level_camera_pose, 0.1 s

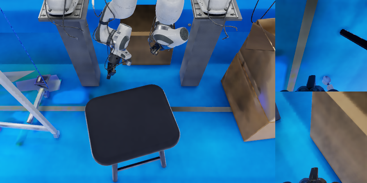R 85 1094 982, -43 79 43, 57 -13 81, 0. L -198 1159 798, -35 81 -47, 29 -38 -88, 0. Camera 1449, -1 86 51, 100 1 0
R521774495457579543557487581000 L451790449465581453529462412000

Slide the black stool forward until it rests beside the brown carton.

R521774495457579543558487581000 L448785439471580448565476428000
